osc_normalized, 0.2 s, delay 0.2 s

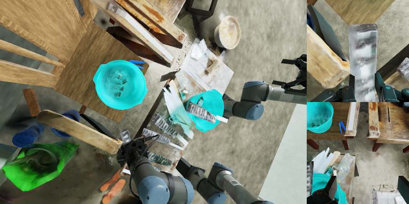R 380 -366 439, 49 -1 -87, 1 -100 2, 88. L 675 185 143, 0 0 -100, -74 -67 0, 30. Camera 927 -9 722, -42 -7 -91, -80 -44 40

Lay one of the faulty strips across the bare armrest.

[0.000, 0.000, 0.000, 0.000, 0.000, 0.000, -1.00, 0.275, -0.017, -0.030, -0.002, -0.001, -0.294, 1.00]
